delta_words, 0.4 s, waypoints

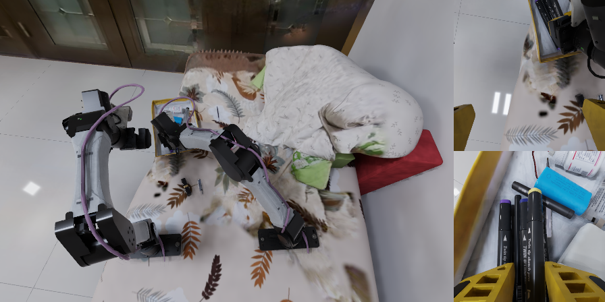R -230 822 604, -30 72 62, 89 -2 45, 26. L -307 634 438, -1 90 45, 100 -2 7, 94. Camera 868, 0 84 54, 100 0 0

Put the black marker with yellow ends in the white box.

R right 42 up 66 near 24 tipnear 2 cw 3 close 1 L right 0 tipaway 0 open 1
